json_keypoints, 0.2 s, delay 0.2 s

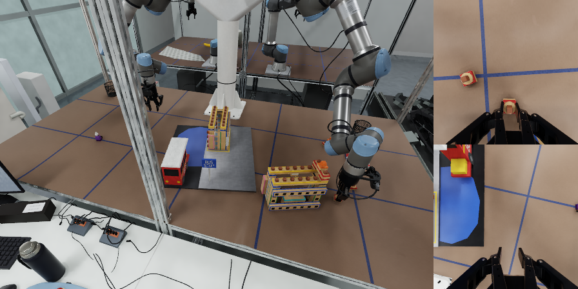R 397 -354 154, 0 0 -100, 19 -98 0, 45. L 668 710 24, 0 1 -100, 99 -11 0, 30. Camera 1442 365 842, -75 -23 -62, -29 96 0
{"right": {"points": [397.0, -354.4, 274.4, 391.1, -322.3, 154.4, 403.7, -385.9, 154.3]}, "left": {"points": [668.1, 708.4, 144.3, 693.1, 706.8, 24.3, 643.0, 712.4, 24.3]}}

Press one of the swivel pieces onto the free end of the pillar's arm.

{"right": {"points": [397.1, -354.6, 274.4, 391.3, -322.4, 154.5, 403.9, -386.2, 154.4]}, "left": {"points": [668.8, 710.2, 257.3, 679.1, 710.1, 137.3, 659.1, 712.3, 137.3]}}
